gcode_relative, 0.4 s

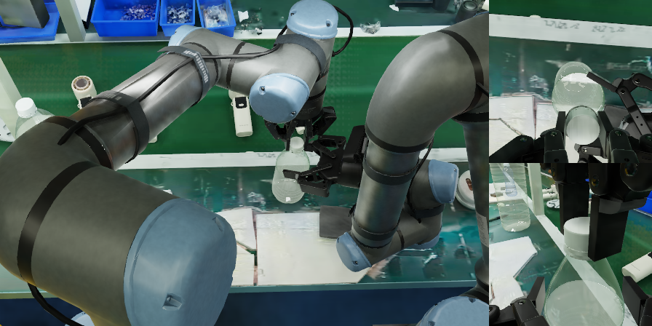R 395 -58 126, 39 87 -29, 91 -41 0, 71. L 394 -62 187, 0 0 -100, 9 -100 0, 31. Camera -199 57 985, 57 -1 -82, -3 -100 0

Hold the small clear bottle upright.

T1 G91 G1 X0.0 Y0.0 Z0.0 A0.0 B0.0 C0.0 S31.8
T2 G91 G1 X-0.3 Y0.2 Z-0.1 A0.0 B0.0 C-2.8 S0.1
